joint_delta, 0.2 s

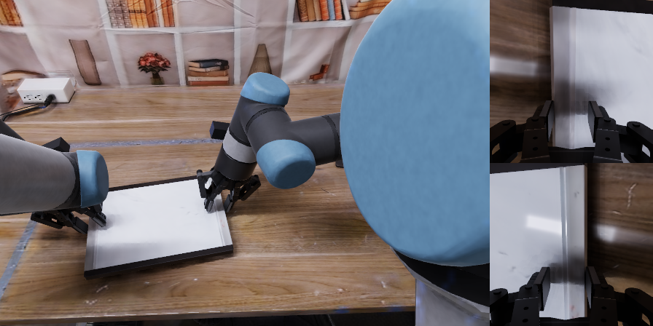R joints -166 -62 107 -137 -71 5, 512 97 45, -5 32 -95, 15 -93 -33, 32. L joints -174 -74 124 -142 -109 -4, 467 353 55, 6 -33 -94, 17 -93 33, 33. Camera 28 64 646, 71 -3 -71, -5 -100 0

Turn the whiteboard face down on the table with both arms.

R501516504478506499499 L512516496495478517499
